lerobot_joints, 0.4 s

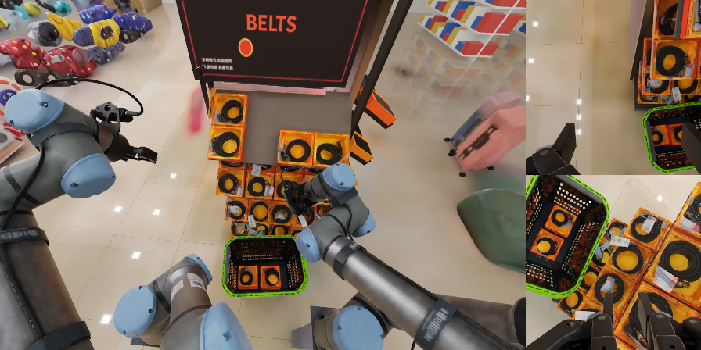R joints -51 -70 -134 -42 96 -86, 388 -128 1085, 25 33 -91, 76 51 40, 23. L joints -45 -53 -110 -86 71 41, 369 364 1306, 48 1 -88, -1 -100 -2, 88. Camera -48 -45 1777, 64 4 -77, 8 -100 1
{"right_j1.pos": -50.6, "right_j2.pos": -70.0, "right_j3.pos": -133.9, "right_j4.pos": -42.2, "right_j5.pos": 95.6, "right_j6.pos": -86.0, "right_grip.pos": 27, "left_j1.pos": -45.2, "left_j2.pos": -52.9, "left_j3.pos": -109.5, "left_j4.pos": -85.5, "left_j5.pos": 71.0, "left_j6.pos": 40.8, "left_grip.pos": 100}

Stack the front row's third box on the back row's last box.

{"right_j1.pos": -54.9, "right_j2.pos": -72.9, "right_j3.pos": -122.5, "right_j4.pos": -44.1, "right_j5.pos": 91.3, "right_j6.pos": -75.6, "right_grip.pos": 26, "left_j1.pos": -45.2, "left_j2.pos": -52.9, "left_j3.pos": -109.5, "left_j4.pos": -85.5, "left_j5.pos": 71.0, "left_j6.pos": 40.8, "left_grip.pos": 100}
